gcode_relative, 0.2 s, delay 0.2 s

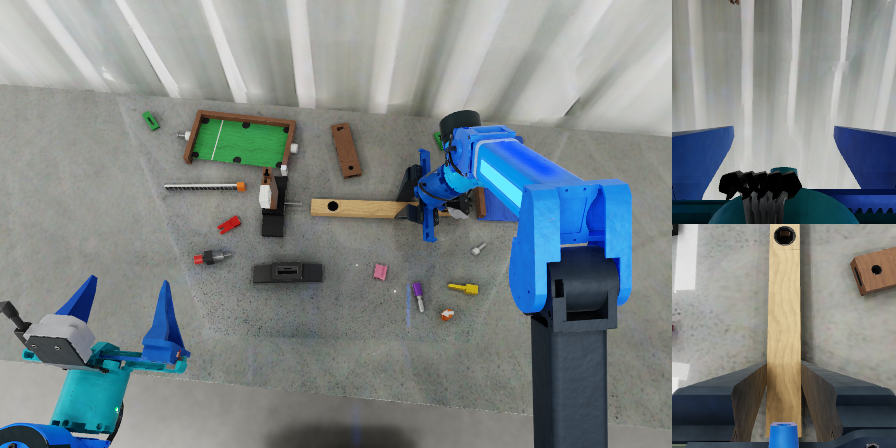R 476 -107 17, 0 49 -87, 100 0 0, 28. L 246 236 276, 99 -5 -9, 4 100 -5, 84. Camera 138 -2 750, 38 2 -92, 4 -100 0

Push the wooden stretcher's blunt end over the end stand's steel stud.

T1 G91 G1 X0.3 Y0.0 Z-0.4 A0.0 B0.0 C0.0 S16.6
